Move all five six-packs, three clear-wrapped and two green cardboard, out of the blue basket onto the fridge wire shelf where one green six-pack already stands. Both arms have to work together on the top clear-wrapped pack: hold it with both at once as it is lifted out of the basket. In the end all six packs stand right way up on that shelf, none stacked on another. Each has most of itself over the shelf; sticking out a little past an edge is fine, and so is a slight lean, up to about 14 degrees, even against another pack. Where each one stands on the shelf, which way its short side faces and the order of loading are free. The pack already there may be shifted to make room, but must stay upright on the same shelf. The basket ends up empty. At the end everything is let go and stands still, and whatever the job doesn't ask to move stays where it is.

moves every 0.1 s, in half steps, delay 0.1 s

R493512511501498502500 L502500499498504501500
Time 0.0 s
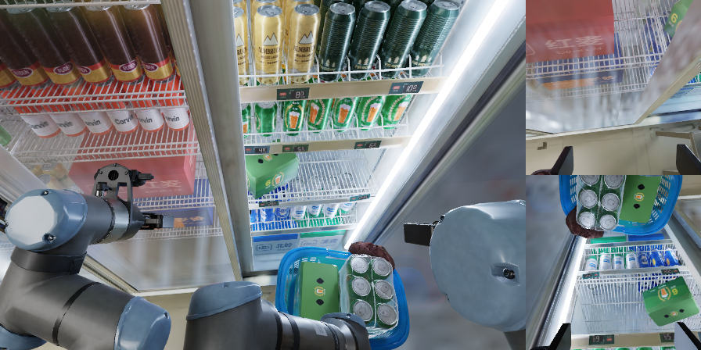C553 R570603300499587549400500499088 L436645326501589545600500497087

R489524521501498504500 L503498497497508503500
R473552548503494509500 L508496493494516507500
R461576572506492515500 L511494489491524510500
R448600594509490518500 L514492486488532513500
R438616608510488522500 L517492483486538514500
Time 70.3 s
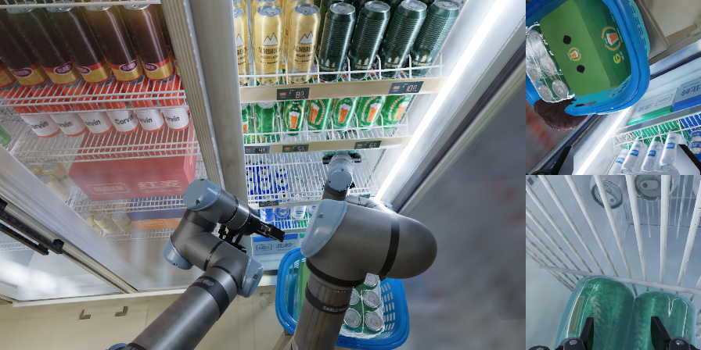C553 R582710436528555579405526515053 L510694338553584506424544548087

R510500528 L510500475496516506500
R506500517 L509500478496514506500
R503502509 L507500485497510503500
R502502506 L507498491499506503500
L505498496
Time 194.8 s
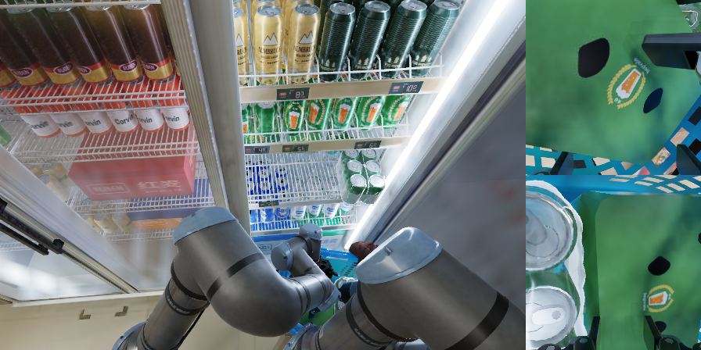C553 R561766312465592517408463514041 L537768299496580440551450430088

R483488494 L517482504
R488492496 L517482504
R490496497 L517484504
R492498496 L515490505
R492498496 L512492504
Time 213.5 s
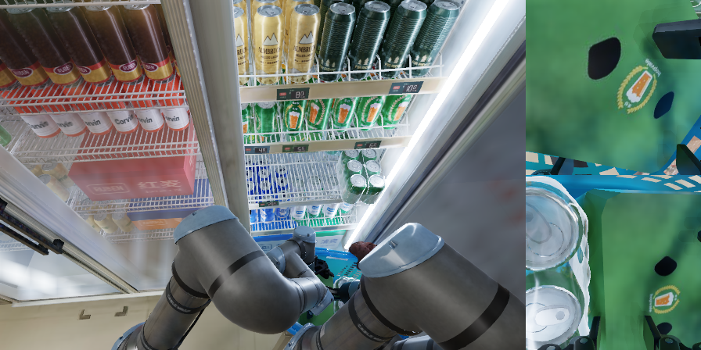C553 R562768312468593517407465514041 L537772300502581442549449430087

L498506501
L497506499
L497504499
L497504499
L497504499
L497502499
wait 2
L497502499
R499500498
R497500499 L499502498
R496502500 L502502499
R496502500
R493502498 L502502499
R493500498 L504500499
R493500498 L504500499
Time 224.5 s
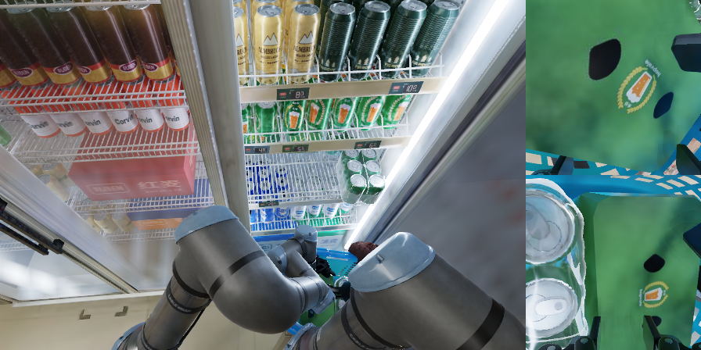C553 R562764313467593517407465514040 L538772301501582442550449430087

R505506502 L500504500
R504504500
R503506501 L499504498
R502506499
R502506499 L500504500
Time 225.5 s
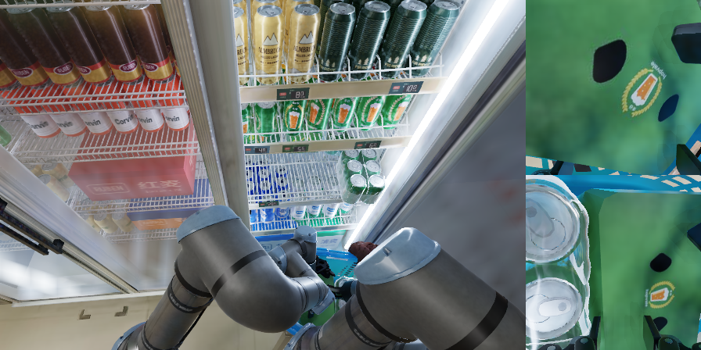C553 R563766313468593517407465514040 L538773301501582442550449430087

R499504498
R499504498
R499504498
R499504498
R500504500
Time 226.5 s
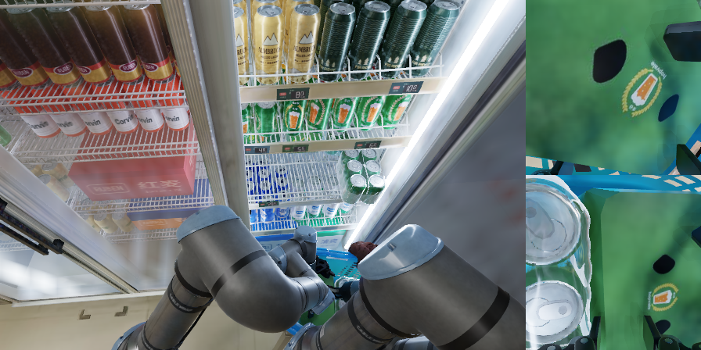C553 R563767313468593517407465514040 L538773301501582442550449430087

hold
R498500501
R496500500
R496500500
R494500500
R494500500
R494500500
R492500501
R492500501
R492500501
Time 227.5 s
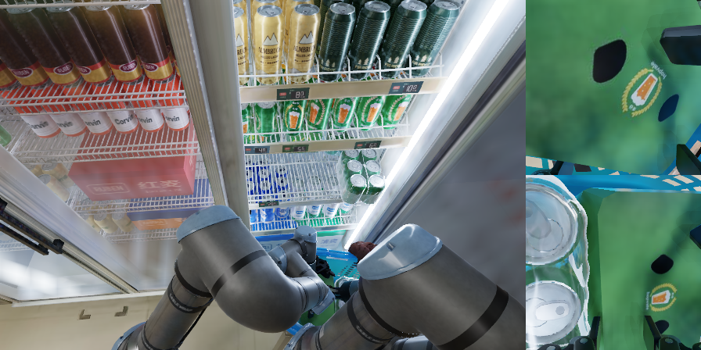C553 R562767313468593517407465514041 L538773301501582442550449430087

R491500499
R493500498
R495500498
R497500499
R499500498
R501500497
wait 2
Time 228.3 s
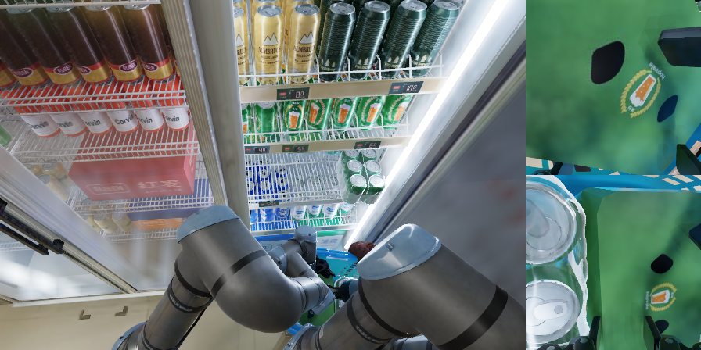C553 R562767313468593517407465514041 L538773301501582442550449430087

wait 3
R498500501 L497500499
R496500501
hold
R494500502
R492500501
R492500501
R492500501
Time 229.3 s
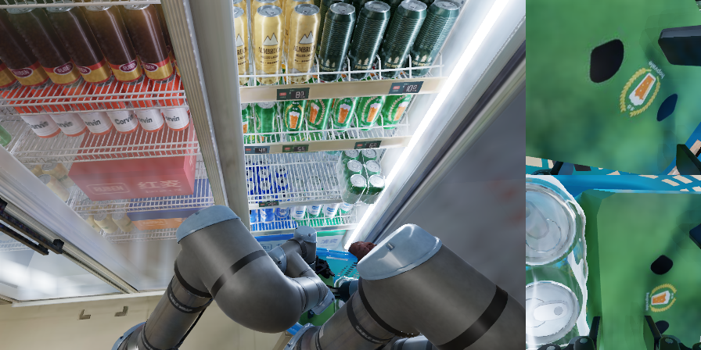C553 R562767313468593517407465514041 L538773300501582442550449430087

R489500500
R491500499
R491500499
R495500498
R497500497
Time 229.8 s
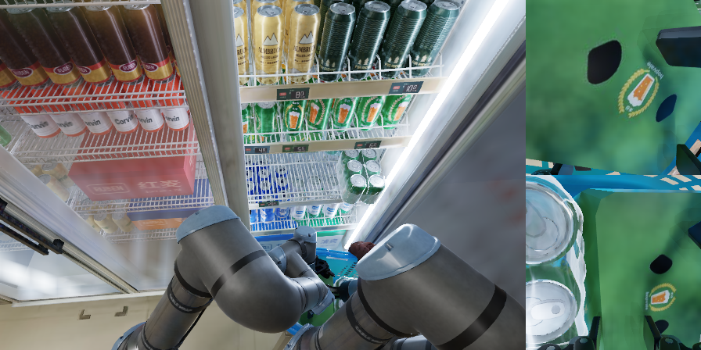C553 R562767313468593518407466514041 L537773300501582442550449430087

R499502498
R501502497
R503502497
R506502498
R504500499
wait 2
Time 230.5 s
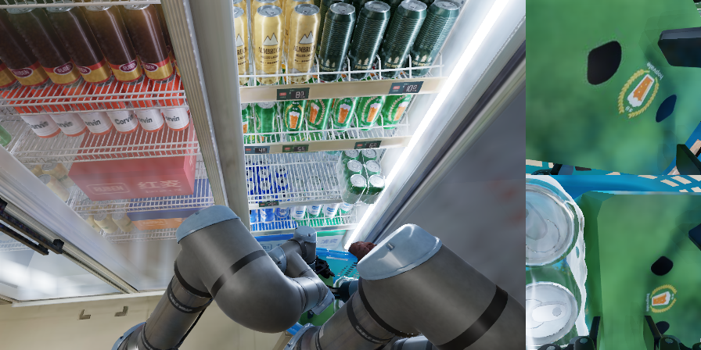C553 R562767313467593517407465514041 L537773300501582442550449430087

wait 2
R503502501
hold
R503504501 L501500502
R503504501
R502504499
hold
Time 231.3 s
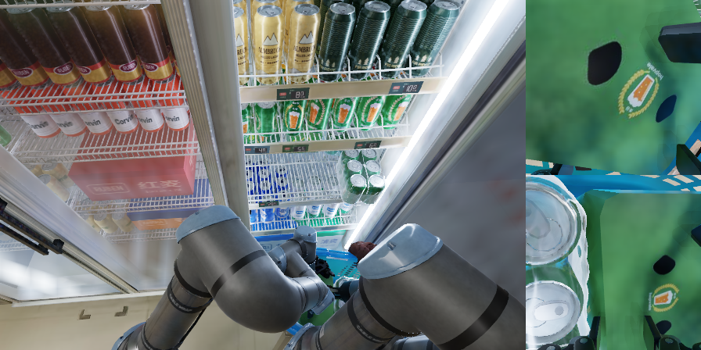C553 R562767313468593517407465514041 L538773301501582442550449430087

R500504500
hold
hold
hold
hold
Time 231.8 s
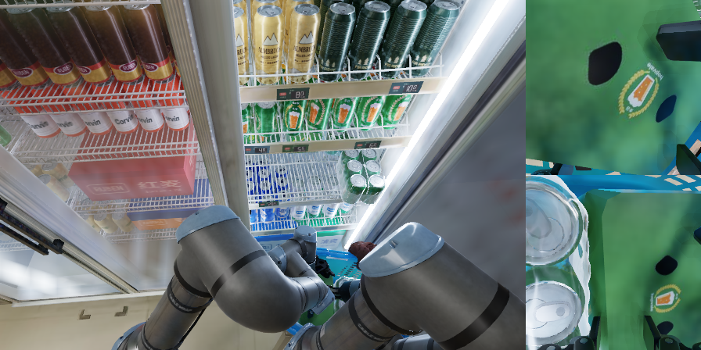C553 R562768313468593517407465514040 L538773301501582442550449430087

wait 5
R498500501
R496500500
R496500500 L502502499
R494500500
R493500498 L502500499
R492500496 L504500500
R492500496
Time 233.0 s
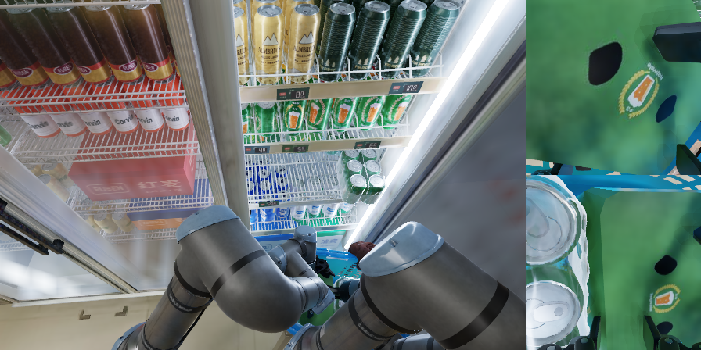C553 R562768313468593517407465514040 L538773301501582442550449430087

R492500496 L504500500
R492500496
R492502496 L504500500
R492502496 L504500500
R492502496 L504500500
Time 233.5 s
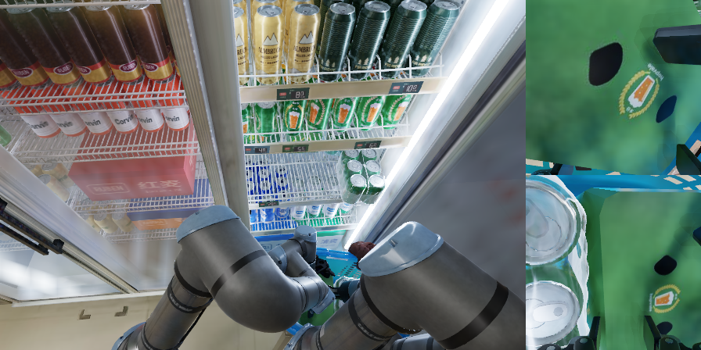C553 R562768313468593518407466514041 L538773301501581442550449430087

R492500496 L504500500
R492500496 L504500500
R492500496 L504500500
R492500496 L504500500
R492500496 L504500500
R492500496 L504500500
R492500496 L504500500
R492500496 L504500500
R492500496 L504500500
R490500497 L504500500
R490500497 L506500500
R490500497 L506500500
R490500497 L506500500
R490500497 L506498500
R490500497 L506498500
R490500497 L508498499
R490500497 L508498499
R490500497 L508498499
R490500497 L508498499
R490500497 L508498499
R490500497 L508498499
R490500497 L509498501
R490500497 L509498501
R490500497 L509498501
R490500497 L509498501
R490500497 L511498500
R490500497 L509498501
R490500497 L509498501
R490500497 L509498501
R490500497 L509498501
R490500497 L509498501
R490500497 L509498501
R490500497 L509498501
R490500497 L509498501
R489500498 L511498500
R488500496 L511496500
R488500496 L513496500
R486500497 L513494500
R486500497 L515494499
R483500496 L515494499
R483500496 L515492499
R483500496 L515492499
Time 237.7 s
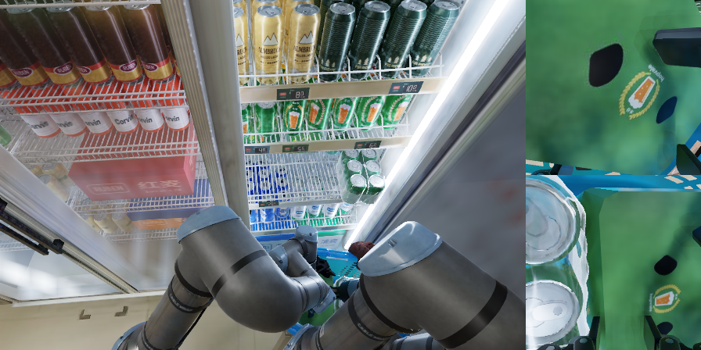C553 R562768314469593518407466514041 L538773301500581442551450430088

R483498494 L516490498
R483496494 L517488500
R483494494 L517484500
R485492493 L517482500
R485488493 L518476502
R485486493 L518474502
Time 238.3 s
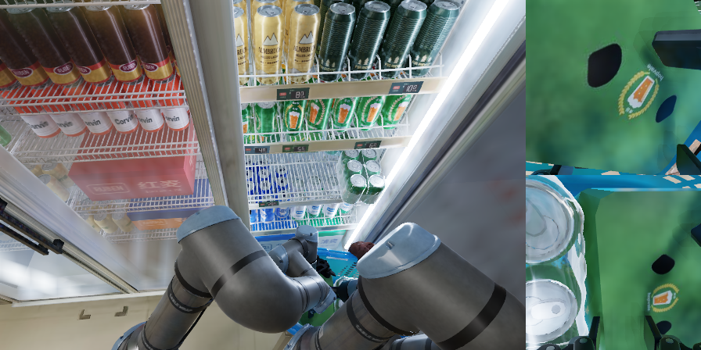C553 R562767314469593518407467514041 L538773301500581442551450430088

R483482494 L518470502
R483478494 L518468502
R483476494 L518466502
R483474494 L518464502
R483472494 L518460502
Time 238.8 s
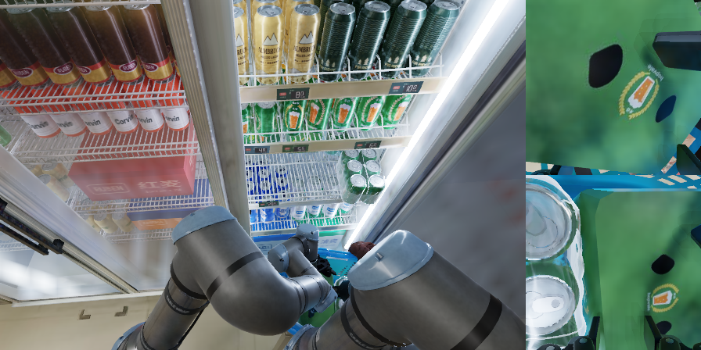C553 R562764313469594518407467514041 L538770301499581442551450430088

R483470494 L518458502
R483470494 L518458502
R483468494 L518458502
R483468496 L518456502
R483468496 L518456502
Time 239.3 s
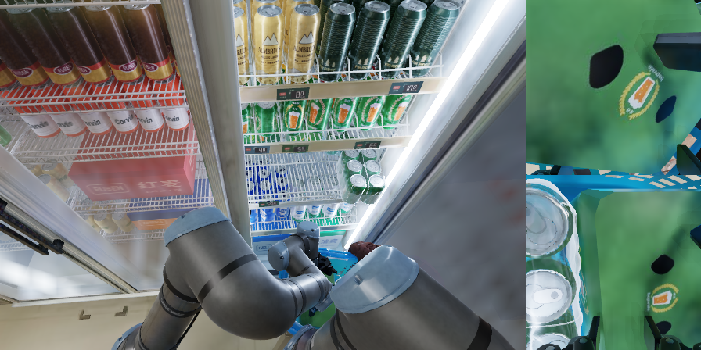C553 R561759313470594518407467514041 L537765301499581442551450430088

R483468496 L518456504
R484468497 L520456503
R484468497 L518456504
R484468497 L518456504
R483468496 L518456504
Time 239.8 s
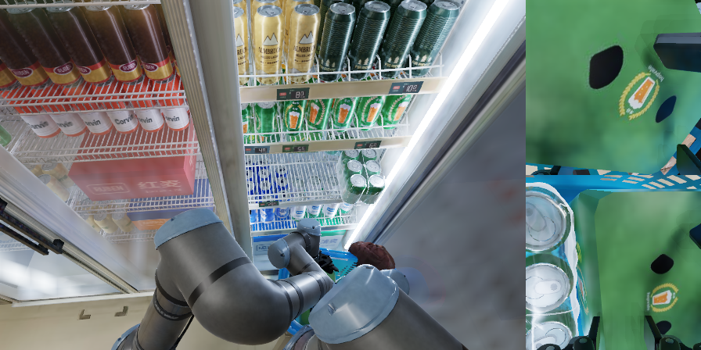C553 R561754314470594518407467514041 L537760301499581442551450430088

R483468496 L518456504
R483468496 L518456504
R484470497 L518456504
R484470497 L519456506
R484470497 L519454506500498494500
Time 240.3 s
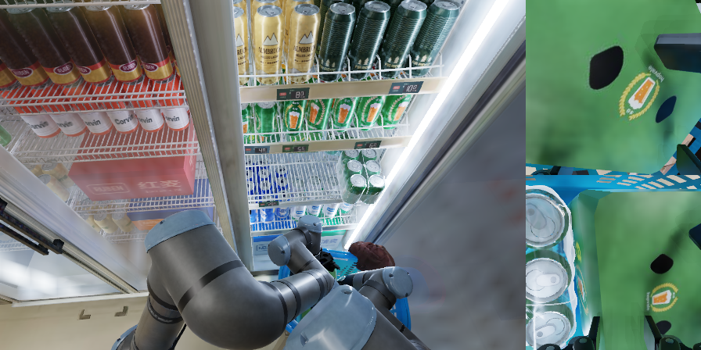C553 R561749314470594518407467514041 L537755301499581442551450430088

R484468497 L519454506497498493500
R484468497 L519452506497496491500
R484468497 L519452506496494489500
R484468497 L519452506495494487500
R484468497 L519452506495494487500
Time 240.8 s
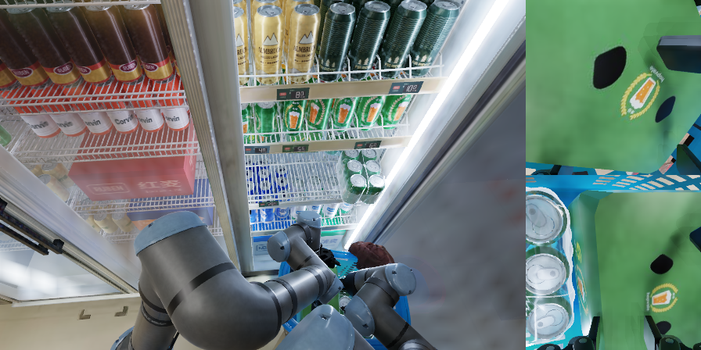C553 R561744314469594518407467514041 L538750301501580441551449431088

R485468499 L519452506495494487500
R483470500 L519452506495494487500
R483470500 L518452504495494487500
R482470498 L518454504496494489500
R484472497 L520454503496496489500
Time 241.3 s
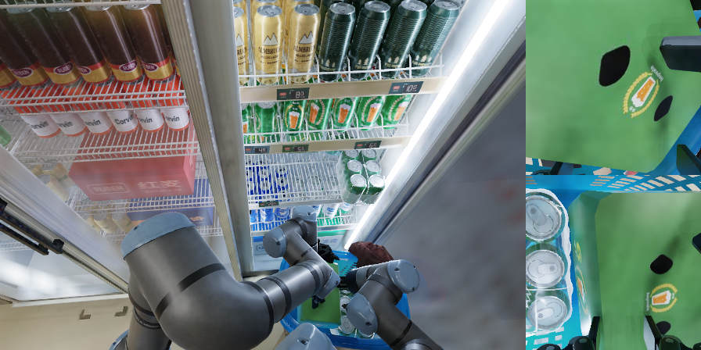C553 R561739314470594518407467514041 L538745302506579438552445435088

R486476497 L522460502497496491500
R490480497 L524464502497496491500
R499486496 L534468500498496488500
R509490495 L542472499498494488500
R519494493499498503500 L553476499497494486500
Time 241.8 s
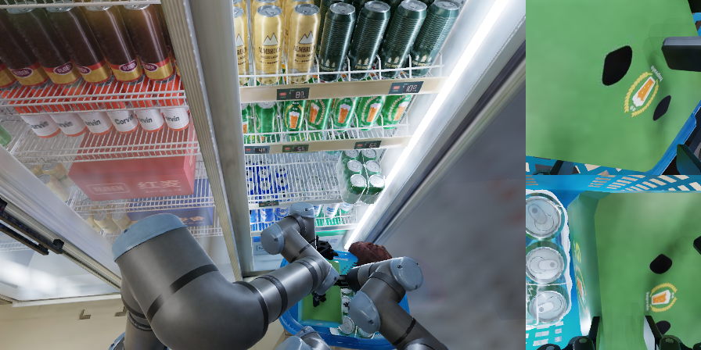C553 R562736314469594518407467514041 L538741302509577437552442437088

R527498492 L561478499496492484500
R531500491 L568480498496492484500
R533502490498500501500 L569484496496492484500
R526502490 L563486496496492484500
R526502490 L563486496496492484500
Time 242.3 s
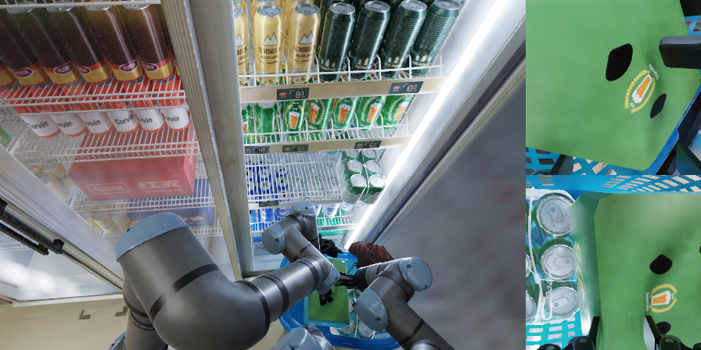C553 R567735314470594518406468514041 L544739302516575436551438440088

R526504490498500501500 L563486496496492484500
R529504491497500499500 L564486495496492484500
R529504491 L564486495496492484500
R527504492 L563486496497492486500
R525504493499500498500 L561486497497492486500
